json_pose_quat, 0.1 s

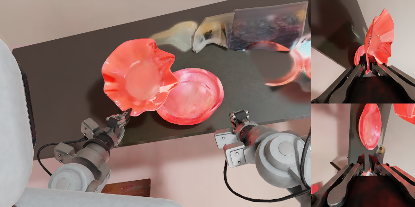R 453 -151 121, 73 31 -60, 56 23 80, 17. L 444 134 155, 90 -14 -41, 36 -31 88, 4. Camera -6 -190 844, 55 29 -79, 16 -96 -24
{"right": {"position": [0.453, -0.151, 0.121], "rotation": [0.245, 0.495, 0.746, 0.372], "gripper": 0.017}, "left": {"position": [0.444, 0.134, 0.155], "rotation": [0.363, 0.704, 0.461, 0.401], "gripper": 0.004}}

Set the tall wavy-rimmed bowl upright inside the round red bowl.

{"right": {"rotation": [0.244, 0.495, 0.746, 0.371]}, "left": {"position": [0.454, 0.106, 0.158], "rotation": [0.354, 0.725, 0.465, 0.364], "gripper": 0.000}}
